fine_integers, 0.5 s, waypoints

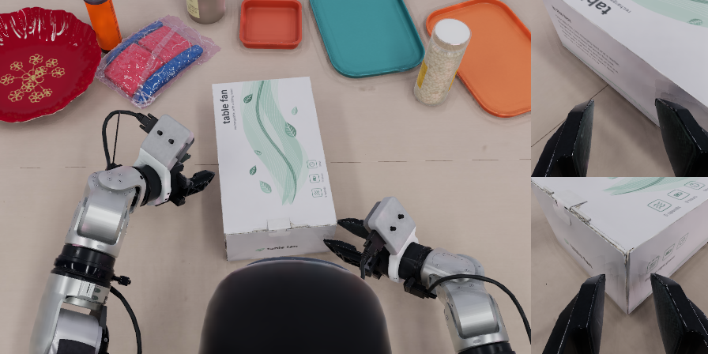R 319 -72 61, 49 80 -34, 85 -53 -2, 32. L 409 129 74, 64 -50 -58, -61 -79 1, 44. Camera -60 14 815, 52 2 -85, 5 -100 1
31910,-7198,6110,-19151,-10488,-13304,3201,40905,12850,7386,24196,-8120,12354,4447

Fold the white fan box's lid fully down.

30404,-3015,5489,-21221,-8329,-14662,3174,43702,11762,7186,24289,-8108,12342,4404
